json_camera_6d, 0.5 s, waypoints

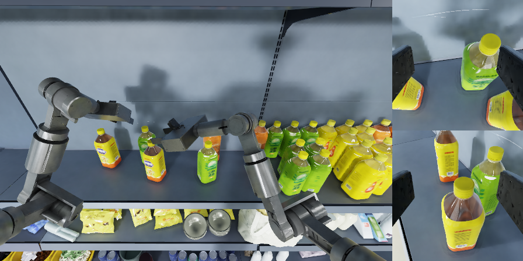R -136 20 650, -79 11 60, 48 -48 73, 66. L -311 -43 721, 11 18 98, 99 9 -13, 67. Base. Head 0 34. Camera 653, 0 -83 -55
{"right": {"position": [-0.136, 0.020, 0.650], "rotation": [-0.371, -0.868, -0.331, 0.483, -0.485, 0.729], "gripper": 0.066}, "left": {"position": [-0.311, -0.043, 0.721], "rotation": [0.109, -0.980, 0.168, 0.988, 0.087, -0.129], "gripper": 0.067}, "base": [0.000, 0.000, 0.000], "head": [0.000, 0.591]}

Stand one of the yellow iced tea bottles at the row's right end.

{"right": {"position": [-0.167, 0.038, 0.702], "rotation": [-0.365, -0.871, -0.330, 0.495, -0.481, 0.723], "gripper": 0.066}, "left": {"position": [-0.273, -0.030, 0.728], "rotation": [0.234, -0.961, 0.147, 0.946, 0.190, -0.262], "gripper": 0.066}, "base": [0.000, 0.000, 0.000], "head": [0.000, 0.590]}
